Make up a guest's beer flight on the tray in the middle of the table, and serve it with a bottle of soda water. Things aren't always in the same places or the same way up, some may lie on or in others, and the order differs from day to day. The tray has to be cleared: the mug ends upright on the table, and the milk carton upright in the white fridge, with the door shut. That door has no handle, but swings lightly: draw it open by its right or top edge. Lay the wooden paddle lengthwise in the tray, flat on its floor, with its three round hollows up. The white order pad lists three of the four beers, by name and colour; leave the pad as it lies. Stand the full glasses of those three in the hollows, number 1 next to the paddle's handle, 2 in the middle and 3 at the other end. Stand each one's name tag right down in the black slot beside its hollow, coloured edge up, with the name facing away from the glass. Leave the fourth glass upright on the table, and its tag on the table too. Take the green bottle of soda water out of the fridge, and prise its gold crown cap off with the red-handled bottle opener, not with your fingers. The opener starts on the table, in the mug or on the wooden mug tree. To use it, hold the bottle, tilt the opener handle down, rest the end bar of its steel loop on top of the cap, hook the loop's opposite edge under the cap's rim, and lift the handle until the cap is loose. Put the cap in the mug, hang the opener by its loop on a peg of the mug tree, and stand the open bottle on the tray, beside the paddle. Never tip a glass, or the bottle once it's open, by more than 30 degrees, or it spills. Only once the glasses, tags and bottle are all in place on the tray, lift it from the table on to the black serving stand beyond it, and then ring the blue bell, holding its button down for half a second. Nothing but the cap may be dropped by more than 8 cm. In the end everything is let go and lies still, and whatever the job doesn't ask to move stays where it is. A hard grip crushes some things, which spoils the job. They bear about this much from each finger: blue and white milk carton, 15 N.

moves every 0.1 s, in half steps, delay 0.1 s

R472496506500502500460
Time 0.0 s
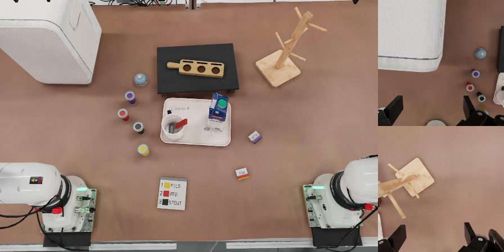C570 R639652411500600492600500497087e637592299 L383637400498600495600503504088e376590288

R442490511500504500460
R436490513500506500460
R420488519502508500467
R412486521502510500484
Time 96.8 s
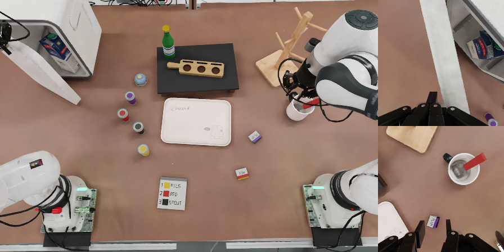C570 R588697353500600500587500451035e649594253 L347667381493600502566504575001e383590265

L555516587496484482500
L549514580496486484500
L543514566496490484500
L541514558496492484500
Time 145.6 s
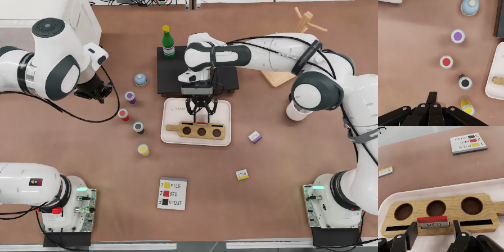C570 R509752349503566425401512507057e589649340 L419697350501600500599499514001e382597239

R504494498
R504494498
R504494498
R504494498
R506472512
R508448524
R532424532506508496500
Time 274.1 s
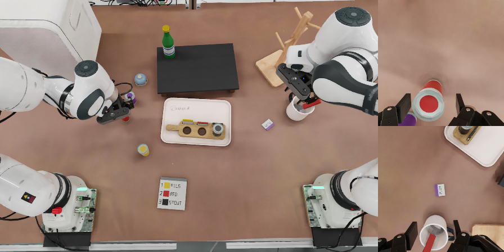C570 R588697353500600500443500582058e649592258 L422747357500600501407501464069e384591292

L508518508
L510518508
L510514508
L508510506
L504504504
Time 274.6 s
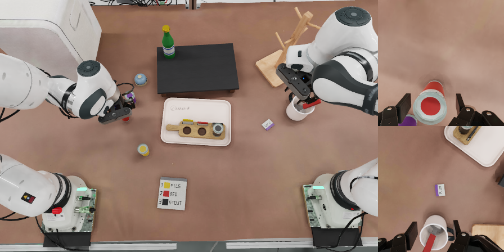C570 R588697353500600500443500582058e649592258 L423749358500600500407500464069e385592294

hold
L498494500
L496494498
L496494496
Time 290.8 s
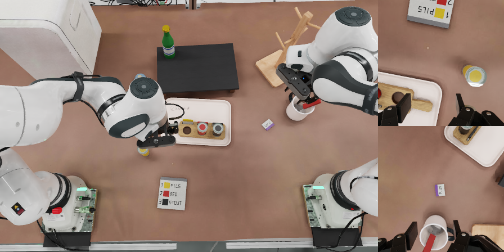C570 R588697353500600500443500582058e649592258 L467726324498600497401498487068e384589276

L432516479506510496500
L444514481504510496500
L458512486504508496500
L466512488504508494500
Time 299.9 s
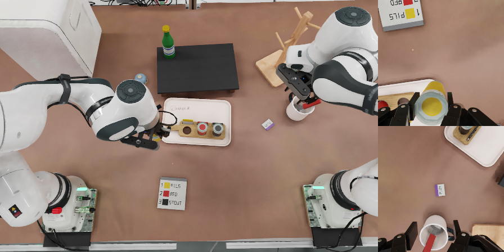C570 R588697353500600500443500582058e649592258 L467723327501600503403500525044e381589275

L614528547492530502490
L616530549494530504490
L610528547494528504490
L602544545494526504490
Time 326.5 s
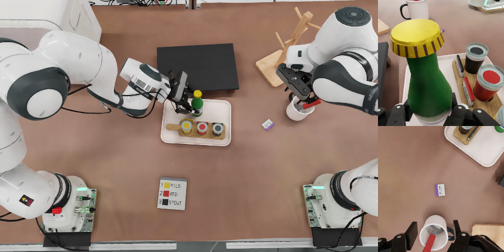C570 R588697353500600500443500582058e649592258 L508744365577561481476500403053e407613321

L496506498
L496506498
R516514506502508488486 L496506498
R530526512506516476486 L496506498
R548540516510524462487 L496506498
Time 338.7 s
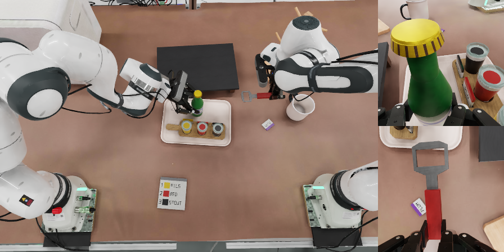C570 R577724367499600493494507600022e628590288 L508744365577561481476500403053e407613321

R436528503500502536490 L496506498
R426534505500504540490 L496506498
R438532507500504532490 L496506498
R436540509500504534490 L496506498
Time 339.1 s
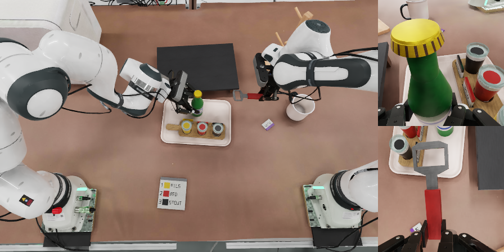C570 R566725366476597493491505599022e628591289 L508744365577561481476500403053e407613321

R426546511498504540490 L496506498
R442540511500504530490 L496506498
R440546515498504532490 L496506498
R428546517498504536490 L496506498
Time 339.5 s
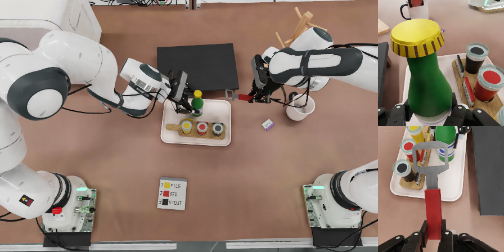C570 R557728365458590492489504599022e625592293 L508744365577561481476500403053e407613321

R440538519498504530490 L496506498
R434542521498504532490 L496506498
R426544519496504534490 L496506498
R436538515496504530490 L496506498
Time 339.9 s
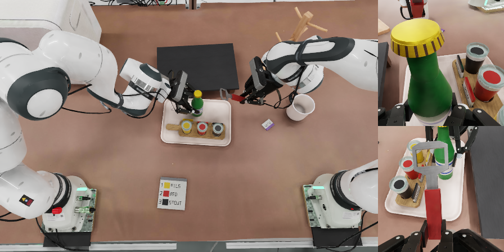C570 R548730366443582492489501599022e622593298 L508744365577561481476500403053e407613321

R440540515494504526490 L496506498
R444538515494504526490 L496506498
R446536513494504524490 L496506498
R460534514494504520490 L496506498
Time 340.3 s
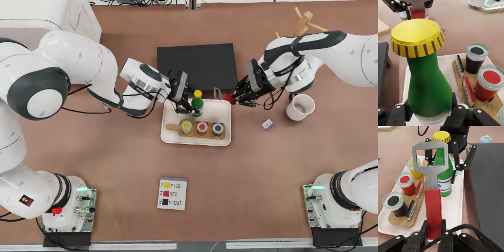C570 R538733366430571492488499599022e619596305 L508744365577561481476500403053e407613321

R468534514494504516490 L496506498
R474532514494504514490 L496506498
R476530512494504512490 L496506498
R478528512494504512490 L496506498
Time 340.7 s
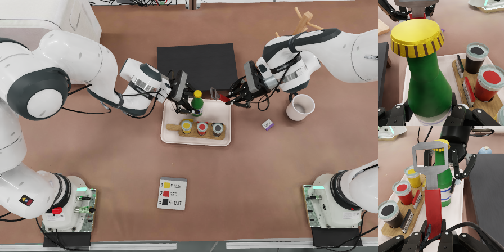C570 R534734367425565491487499599022e617598309 L508744365577561481476500403053e407613321

R480528510494506510490 L496506498
R482530510494506510490 L496506498
R482530510494506510490 L496506498
R488530510492504506490 L496506498
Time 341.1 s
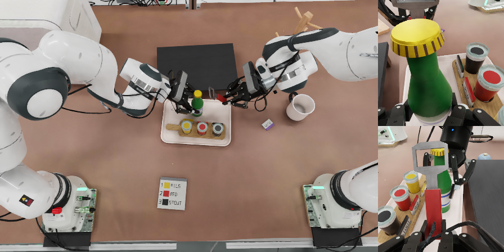C570 R531735367421560491487498599022e616600312 L508744365577561481476500403053e407613321

R492528510492504504490 L496506498
R496526510494504502490 L496506498
R498526508494504500490 L496506498
R500526506494506500490 L496506498
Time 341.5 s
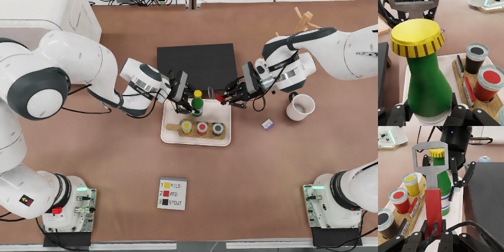C570 R530735368420559491487498599022e616601314 L508744365577561481476500403053e407613321

R500526506494506500490 L496506498
R502524506494504500490 L496506498
R500518506 L496506498
R500510504 L496506498
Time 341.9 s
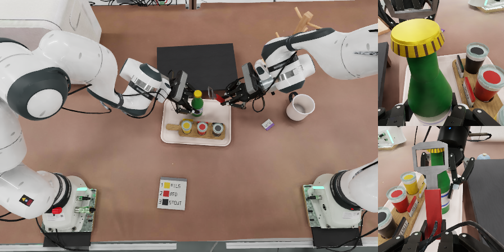C570 R530738368420559491489500599022e615602315 L508744365577561481476500403053e407613321

L496506498
R498496500 L496506498
R500492498 L496506498
R500492498 L496506498
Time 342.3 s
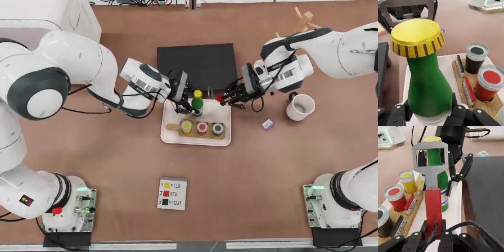C570 R529739369419558491489501599022e614603317 L508744365577561481476500403053e407613321

R502494496 L496506498
R502494496 L496506498
R502494496 L496506498
R502494496 L496506498
R502494496 L496506498
R502494496 L496506498
R502494496 L496506498
R504496496 L496506498
R504498496 L496506498
R504500494 L496506498
R504500496 L496506498
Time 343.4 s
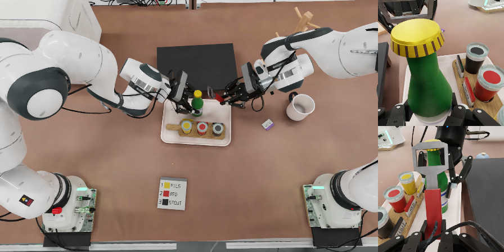C570 R530738369419558491489500599022e615603316 L508744365577561481476500403053e407613321

L496506498
L496506498
L496506498
L496506498
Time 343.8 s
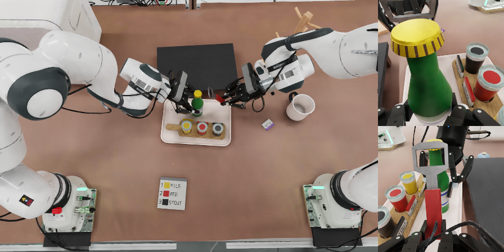C570 R530738368419558491489501599022e615602316 L508744365577561481476500403053e407613321

R490500500500500496490 L496506498
R480498500 L496506498
R472498498500500492490 L496506498
R466498500498500490490 L496506498
R462498504498502488490 L496506498
R462498506498502488490 L496506498
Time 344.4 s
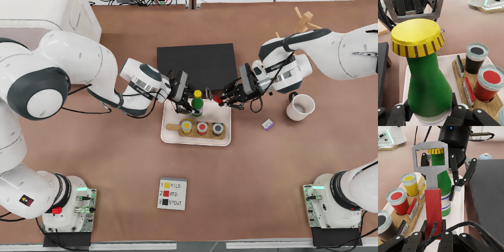C570 R527737367420559490488501599022e614602315 L508744365577561481476500403053e407613321

R472502508498500490490 L496506498
R480508508500500492490 L496506498
R486514508500500492490 L496506498
R488518508498500492490 L496506498
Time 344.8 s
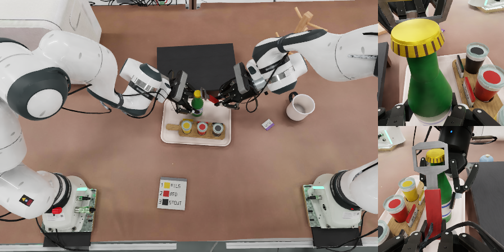C570 R523736366421561490488501599022e613602314 L508744365577561481476500403053e407613321

R484520508498500492490 L496506498
R480518508498500492490 L496506498
R478518510498500494490 L496506498
R476518510498500494490 L496506498
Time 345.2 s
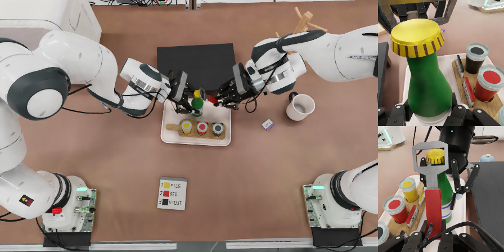C570 R522736366421561490488501599022e612602314 L508744365577561481476500403053e407613321

R476520510498500494490 L496506498
R480522512498500494490 L496506498
R484524512498502494490 L496506498
R488524512498502494490 L496506498
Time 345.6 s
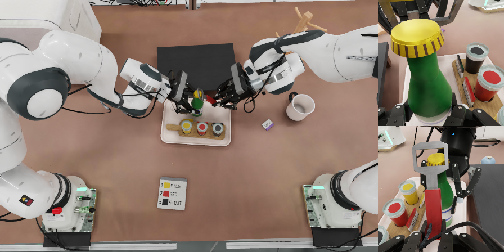C570 R521735366421561490488501599022e612602314 L508744365577561481476500403053e407613321

R488526512498502494490 L496506498
R488524512498502494490 L496506498
R488524512498502494490 L496506498
R486524510498500494490 L496506498
R486520508 L496506498
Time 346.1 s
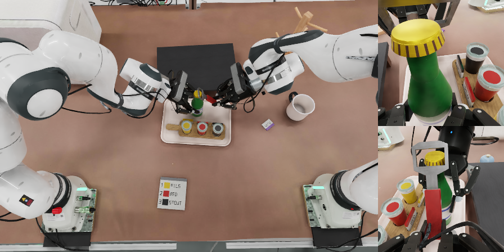C570 R521736366422562491489501599022e611603314 L508744365577561481476500403053e407613321

R490514504 L496506498
R496508502 L496506498
R504500502 L496506498
R506494500 L496506498
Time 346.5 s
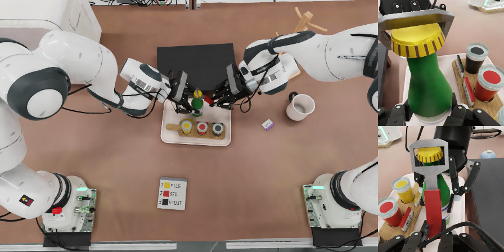C570 R518740367423564490488502599022e609605316 L508744365577561481476500403053e407613321

R506492500 L496506498
R506492500 L496506498
R506492500 L496506498
R506492500 L496506498
R506492500 L496506498
R506492500 L496506498
R506492498 L496506498
R506492498 L496506498
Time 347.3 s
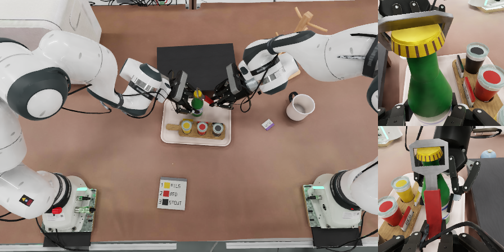C570 R518739368424564490488502599022e609605316 L508744365577561481476500403053e407613321

R504492496 L496506498
R504494494 L496506498
R504498492 L496506498
R504500492 L496506498
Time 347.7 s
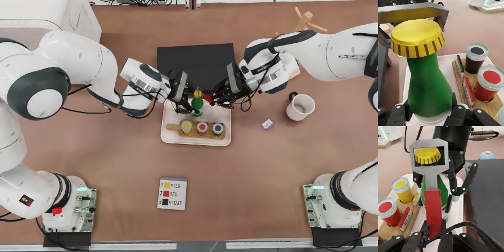C570 R519739368423564490488501599022e610604316 L508744365577561481476500403053e407613321

R502500494 L496506498
L496506498
L496506498
L496506498
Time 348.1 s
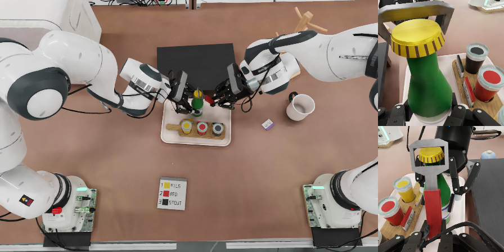C570 R519739367423564490488502599022e610604316 L508744365577561481476500403053e407613321

R496500500 L496506498
R494500500 L496506498
R494500500 L496506498
R494500500 L496506498
R494500500 L496506498
R494500500 L496506498
R494500500 L496506498
R494500500 L496506498
R494500500 L496506498
R494500502 L496506498
R494500502 L496506498
R496500502 L496506498
R496502502 L496506498
L496506498
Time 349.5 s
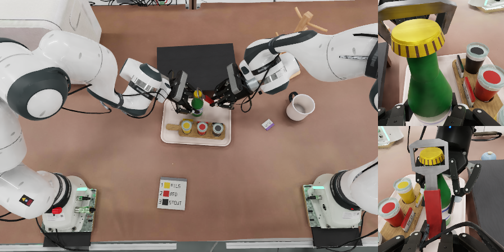C570 R518738367423563489488502599022e610604316 L508744365577561481476500403053e407613321

L496506498
L496506498
R500504502 L496506498
R500504502 L496506498
R500504502 L496506498
R500504502 L496506498
R500504502 L496506498
R500504502 L496506498
R500504502 L496506498
R500504502 L496506498
L496506498
L496506498
R500500502500500496490 L496506498
R502498502500500492490 L496506498
R502496500500500490490 L496506498
R504494498500498488490 L496506498
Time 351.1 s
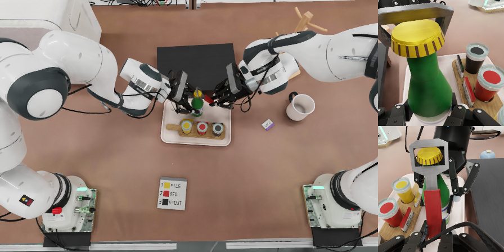C570 R519739367424565490489502599022e610604315 L508744365577561481476500403053e407613321

R504490498500496486490 L496506498
R504486496502496486490 L496506498
R504482496502496488490 L496506498
R502478496502498490490 L496506498
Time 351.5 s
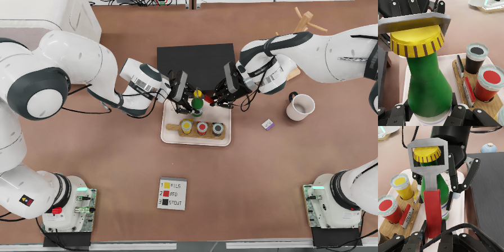C570 R519739368429570490489503599022e609604315 L508744365577561481476500403053e407613321

R502476496502498494490 L496506498
R500474494 L496506498
R500474494 L496506498
R500474494 L496506498
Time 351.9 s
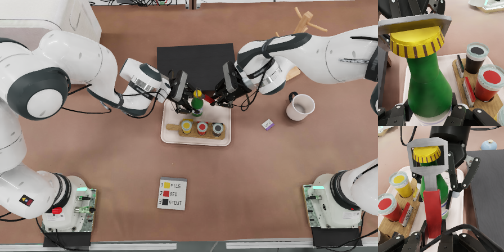C570 R519739368431572491489502599022e609603314 L508744365577561481476500403053e407613321

R500474492 L496506498
R500474492 L496506498
R502472494500498494490 L496506498
R506470494500498490490 L496506498
R506470494502498488490 L496506498
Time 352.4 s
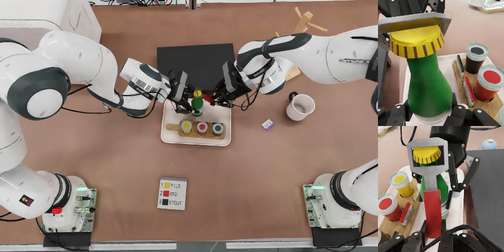C570 R520738368433573490489503599022e609603313 L508744365577561481476500403053e407613321

R506472494502498488490 L496506498
R506474492502498488490 L496506498
R506474492502498488490 L496506498
R506474492502498488490 L496506498
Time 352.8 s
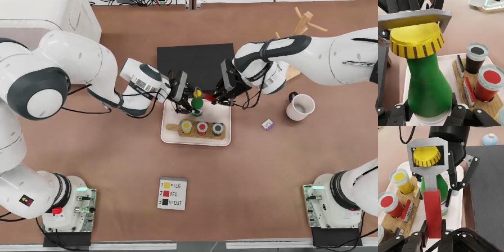C570 R521736369439579491489503599022e609602310 L508744365577561481476500403053e407613321

R506476492500500488490 L496506498
R506476490500500486490 L496506498
R506476492502500486490 L496506498
R506476492502498486490 L496506498
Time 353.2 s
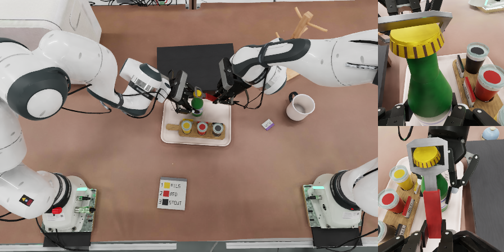C570 R522735369444582491489503599022e610601309 L508744365577561481476500403053e407613321

R506476492502498488490 L496506498
R504476492502498488490 L496506498
R504476492502498488490 L498506498
R504476492502498486490 L496506498
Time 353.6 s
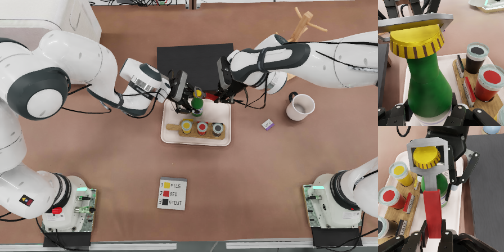C570 R524734369451587492489503599022e610600306 L508744365577561481476500403053e407613321

R504476490502500486490 L496506498
R504476490500500488490 L496506498
R504476490500500488490 L498506498
R504476490500498488490 L498506498
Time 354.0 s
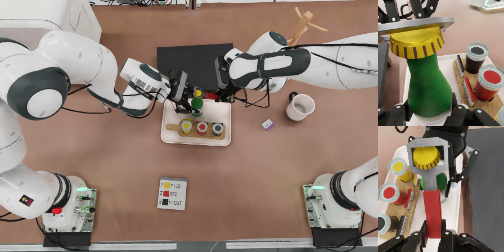C570 R525732369457590493490502599022e610599305 L508744365577561481476500403053e407613321

R504476490500498486490 L498506498
R504476490500498486490 L498506498
R506476490498498486490 L498506498
R504476490498496488490 L498506498
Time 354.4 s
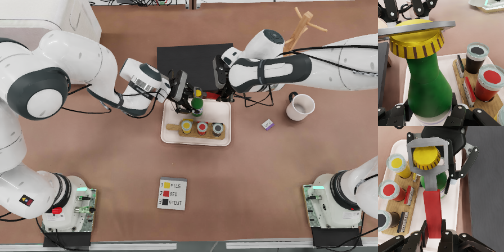C570 R526731369464593495490501600022e610598303 L508744365577561481476500403053e407613321

R506476492498496486490 L498506498
R504478492498496490490 L498506498
R502480492498496494490 L498506498
R500482492 L498506498
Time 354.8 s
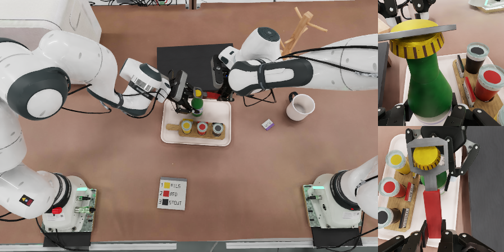C570 R526730369469595496491502600022e610598302 L508744365577561481476500403053e407613321

R500484492 L498506498
R500484492 L498506498
R500484492 L498506498
R500484492 L498506498
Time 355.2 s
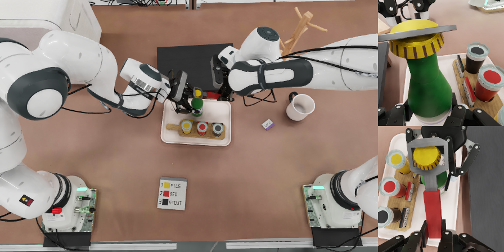C570 R527729369470595495490502599022e611598302 L508744365577561481476500403053e407613321

R498486492 L498506498
R498490494 L496506498
R496492496 L496506498
R496494496 L496506498
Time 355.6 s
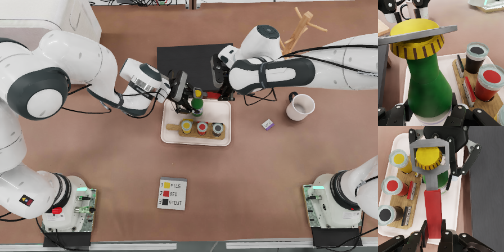C570 R527728369471595494489503599022e611597302 L508744365577561481476501403053e407613321

R496494496 L496506498
R496494496 L496506498
R496496496 L496506498
R494496496 L496506498
R496494496500500498490 L496506498
R498492496502500494490 L496506498
R500490498502500490490 L496506498
R502490498502498488490 L496506498
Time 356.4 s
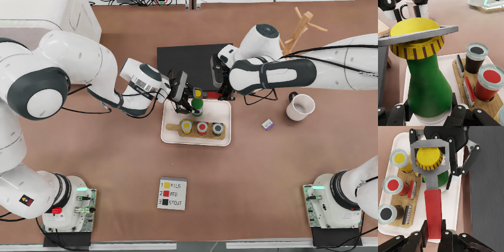C570 R527727368474596495489502599022e611597301 L508744365577561481476501403053e407613321

R502490498502498488490 L496506498
R502492498502500488490 L496506498
R502496500502500488490 L496506498
R502498502502500488490 L496506498
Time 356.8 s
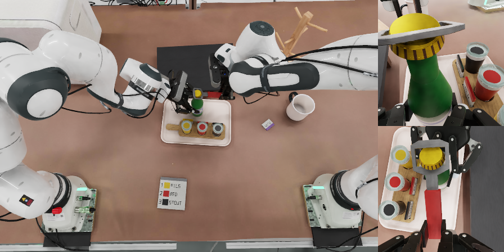C570 R528724368480598496489502599022e612596300 L508744365577561481476501403053e407613321

R502500504502500488490 L496506498
R506506506502500488490 L496506498
R516514508500502484490 L496506498
R524518512500502484490 L496506498
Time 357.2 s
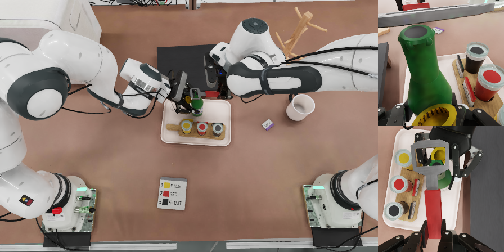C570 R526720367485599497488501599022e612596299 L508744365577561481476501403053e407613321

R526520514500502482490 L496506498
R524520514500502482490 L496506498
R520520514500502484490 L496506498
R518522514500502484490 L496506498
